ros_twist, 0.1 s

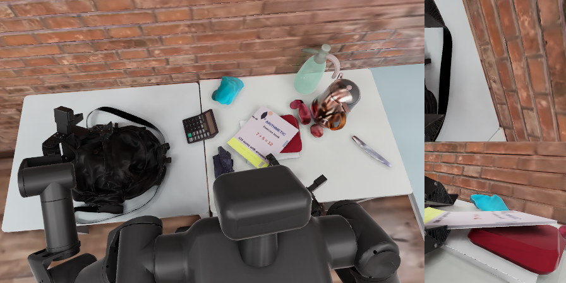R 319 -185 44, 91 37 -18, -9 -24 -97, 28. L 481 447 211, 76 -29 -58, -37 -93 -2, 108. Camera 22 79 1102, 35 -3 -94, -9 -100 0

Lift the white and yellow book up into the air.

right_twist: {linear: {x: 0.006, y: 0.001, z: 0.011}, angular: {x: 0.02, y: -0.01, z: -0.02}}
right_gripper: {position: 0.000}
left_twist: {linear: {x: 0.000, y: 0.000, z: 0.000}, angular: {x: 0.00, y: 0.00, z: 0.00}}
left_gripper: {position: 0.108}
